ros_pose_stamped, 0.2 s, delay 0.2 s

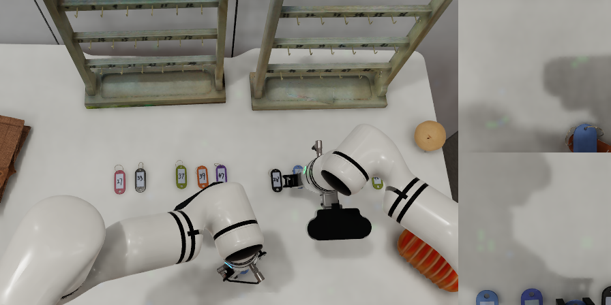R 408 -183 24, 22 0 -98, -3 100 0, 21. L 244 -62 18, -6 -10 -99, 52 -85 5, 36. Camera 151 3 866, 36 -5 -93, -2 -100 4
right_pose: {position: {x: 0.4082, y: -0.1830, z: 0.0240}, orientation: {x: -0.015, y: 0.994, z: -0.001, w: 0.109}}
right_gripper: {position: 0.0208}
left_pose: {position: {x: 0.2442, y: -0.0619, z: 0.0178}, orientation: {x: 0.961, y: 0.269, z: -0.042, w: 0.038}}
left_gripper: {position: 0.0362}

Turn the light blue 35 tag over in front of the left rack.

right_pose: {position: {x: 0.4082, y: -0.1830, z: 0.0239}, orientation: {x: -0.015, y: 0.994, z: -0.001, w: 0.109}}
right_gripper: {position: 0.0158}
left_pose: {position: {x: 0.2428, y: -0.0638, z: 0.0152}, orientation: {x: 0.961, y: 0.270, z: -0.043, w: 0.040}}
left_gripper: {position: 0.0364}
